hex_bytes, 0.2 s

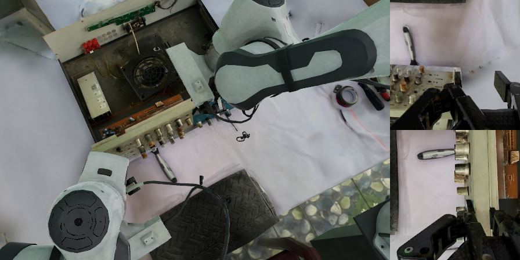R 1 836 332, -34 92 -21, -46 4 89, 18. L -176 778 106, -13 97 20, -84 0 -55, 46. Camera 974, 0 95 31, 100 0 0

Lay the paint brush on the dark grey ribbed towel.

8208247AD852807826FF88008008008008008007C5
